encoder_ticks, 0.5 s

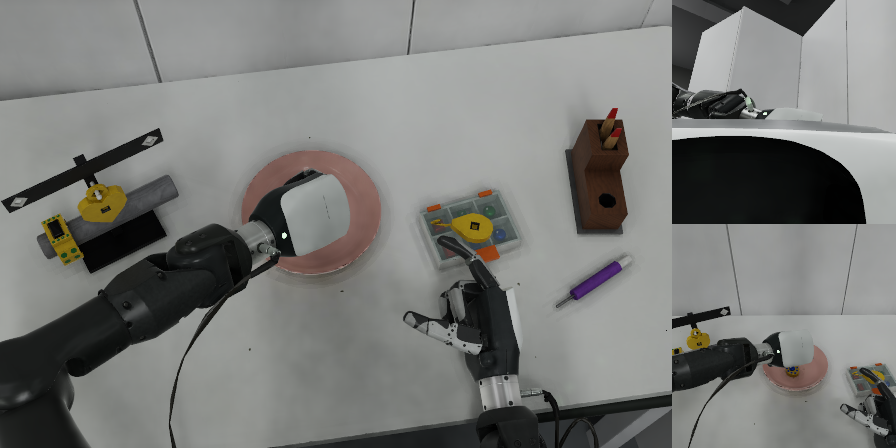R joints 15 5 5 -16 6 -2 0, 386 -112 139, 35 69 63, 86 -51 8, 96, tips -64 94 175, -57 212 162, -41 122 106, -58 127 97, -85 124 93. L joints -58 33 -74 9 71 -8 -4, 536 30 77, 63 10 -77, 16 -99 0, 72, tips -4 105 189, -5 198 181, 5 124 115, 23 129 113, 45 130 116. Camera -3 63 1093, 45 -7 -89, -14 -99 0
2223,2103,2106,1871,2120,2022,2052,96,-64,94,175,-57,212,162,-41,122,106,-58,127,97,-85,124,93,1389,2420,1204,2153,2854,1963,1998,72,-4,105,189,-5,198,181,5,124,115,23,129,113,45,130,116

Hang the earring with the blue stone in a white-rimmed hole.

2223,2103,2106,1871,2120,2022,2052,96,-64,94,175,-57,212,162,-41,122,106,-58,127,97,-85,124,93,1418,2380,1183,2223,2893,1980,2056,68,-4,105,189,-5,198,181,5,124,115,23,129,113,45,130,116
